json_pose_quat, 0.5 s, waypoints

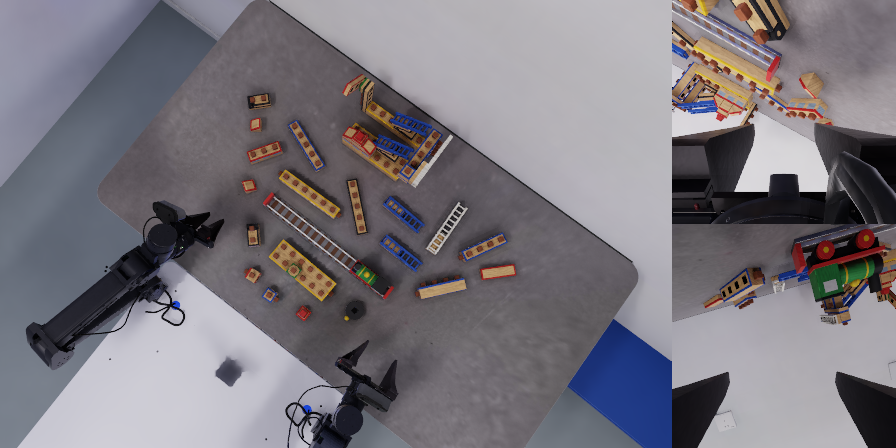R 242 -282 143, 98 11 -18, -6 96 28, 88. L 252 264 132, 82 -16 -56, -15 87 -46, 49. Camera 296 -116 1526, 10 9 -99, 61 -79 -1
{"right": {"position": [0.242, -0.282, 0.143], "rotation": [0.630, 0.067, 0.764, 0.126], "gripper": 0.088}, "left": {"position": [0.252, 0.264, 0.132], "rotation": [0.436, -0.176, 0.864, -0.179], "gripper": 0.049}}

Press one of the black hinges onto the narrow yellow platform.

{"left": {"position": [0.267, 0.230, 0.105], "rotation": [0.152, -0.252, 0.942, -0.160]}}
